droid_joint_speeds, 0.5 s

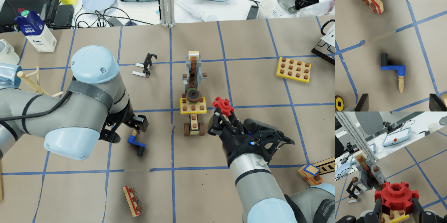R joints 108 -94 150 -209 -102 34, 417 -155 247, 89 7 -45, -15 -89 -42, 43. L joints -105 -90 -112 -68 92 185, 412 132 194, 0 4 -100, 34 94 3, 82. Camera 177 -20 802, 42 4 -91, -2 -100 -5

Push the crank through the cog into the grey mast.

[0.00, 0.00, 0.00, 0.00, 0.00, 0.00, 0.97, 0.00, -0.03, -0.03, 0.06, 0.00, 0.00, 0.07]
